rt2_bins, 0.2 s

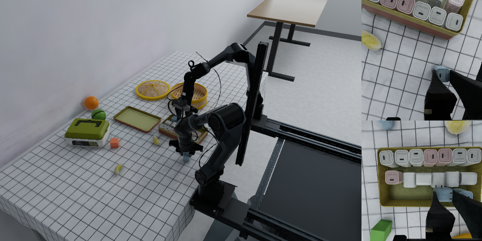R 284 -22 48, 3 31 -95, 100 -5 1, 34. L 157 174 39, 10 -31 -95, -97 -26 -1, 30. Camera -213 932 875, 37 -70 -61, -88 -47 1

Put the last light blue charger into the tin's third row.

0 128 129 128 128 128 128 198 128 128 128 128 128 128 211
